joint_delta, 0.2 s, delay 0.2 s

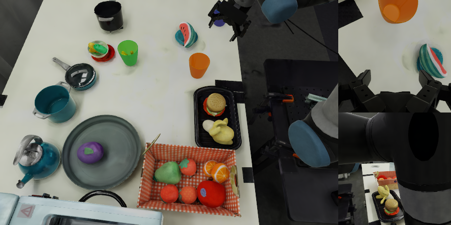R joints -250 -76 124 -146 -79 -131, 342 -401 119, 22 -6 -97, 86 -45 23, 85. Camera 499 274 750, 2 -46 -89, -100 -7 1

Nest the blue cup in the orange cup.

R514521495431433452501
